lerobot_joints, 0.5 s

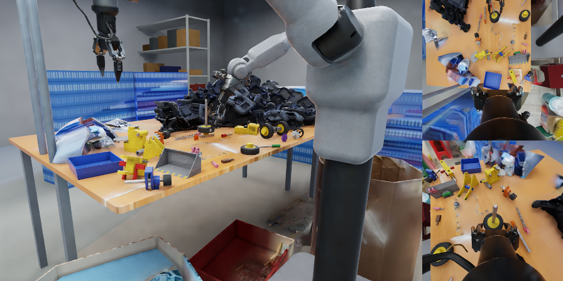R joints -127 -65 75 86 94 -25 -22, 572 4 74, 20 46 -86, 93 -37 1, 76. L joints 91 43 -51 -69 -45 -3 78, 533 455 293, 19 -8 -98, -98 -1 -19, 88. Camera -249 853 295, 67 -71 -23, -73 -68 0
{"right_j1.pos": -127.1, "right_j2.pos": -64.6, "right_j3.pos": 75.0, "right_j4.pos": 85.7, "right_j5.pos": 93.6, "right_j6.pos": -25.2, "right_j7.pos": -22.4, "right_grip.pos": 86, "left_j1.pos": 90.6, "left_j2.pos": 42.6, "left_j3.pos": -51.2, "left_j4.pos": -69.2, "left_j5.pos": -44.5, "left_j6.pos": -3.1, "left_j7.pos": 77.8, "left_grip.pos": 100}

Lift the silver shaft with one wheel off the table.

{"right_j1.pos": -127.7, "right_j2.pos": -67.5, "right_j3.pos": 73.1, "right_j4.pos": 86.9, "right_j5.pos": 96.8, "right_j6.pos": -22.9, "right_j7.pos": -19.1, "right_grip.pos": 40, "left_j1.pos": 90.5, "left_j2.pos": 42.6, "left_j3.pos": -51.2, "left_j4.pos": -69.2, "left_j5.pos": -44.5, "left_j6.pos": -3.1, "left_j7.pos": 77.8, "left_grip.pos": 100}
